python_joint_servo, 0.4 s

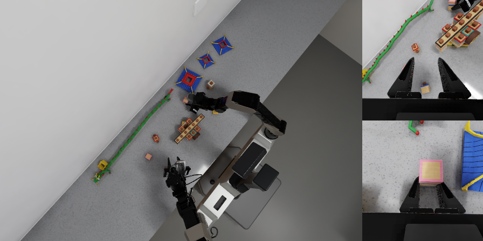R joints 22 130 -65 -31 -7 -1, 491 -136 20, 71 24 -66, 33 -94 1, 31. L joints -25 79 -41 -9 -7 24, 318 180 213, 70 -45 -56, -66 -69 -29, 45. Camera 294 142 1303, 11 -12 -99, -75 -67 0
right.servo_j([0.386, 2.277, -1.142, -0.549, -0.121, -0.017])
right.gripper.move(0.031)
left.servo_j([-0.436, 1.372, -0.719, -0.149, -0.129, 0.425])
left.gripper.move(0.045)

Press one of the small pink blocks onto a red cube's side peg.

right.servo_j([0.391, 2.204, -1.172, -0.466, -0.126, -0.014])
right.gripper.move(0.000)
